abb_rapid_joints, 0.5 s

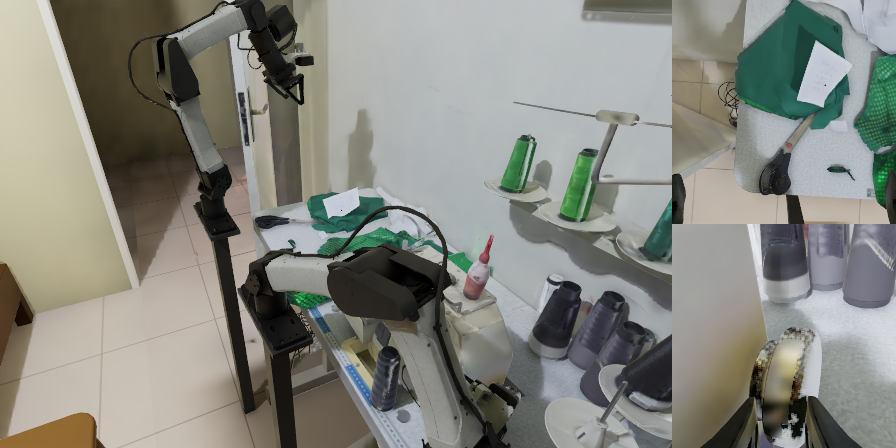R joints -77 153 95 -53 -79 -106, 248 -570 59, 94 29 -19, 27 -96 -9, 26. L joints 14 78 98 -84 7 11, 278 269 396, 45 -1 -89, 2 -100 2, 98. Camera -180 -806 659, 42 75 -51, 87 -49 0
T_ROB_R: MoveAbsJ [-77.3,153.0,94.8,-53.1,-78.6,-106.1], vmax, fine, tool0;
T_ROB_R: g_MoveTo 25.9;
T_ROB_L: MoveAbsJ [13.8,78.0,98.0,-84.1,6.6,10.8], vmax, fine, tool0;
T_ROB_L: g_MoveTo 98.2;

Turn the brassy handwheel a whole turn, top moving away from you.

T_ROB_R: MoveAbsJ [-73.1,142.3,91.1,-46.2,-57.9,-83.6], vmax, fine, tool0;
T_ROB_R: g_MoveTo 5.7;
